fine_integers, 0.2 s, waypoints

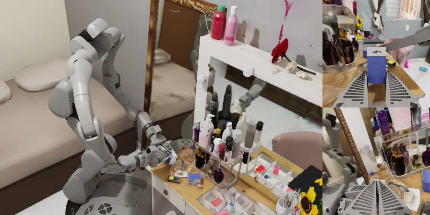R 438 -40 227, 51 81 -30, 76 -59 -29, 2. L 429 -8 160, 76 -59 -29, -62 -79 0, 51. Camera 904 -1463 1579, -28 78 -56, 94 34 0
43751,-3998,22687,-19520,-7070,-12054,158,42881,-778,16021,21268,-7333,15851,5130

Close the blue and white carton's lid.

43588,-3962,22798,-19481,-7133,-12051,246,42887,-789,16032,21256,-7325,15851,4911
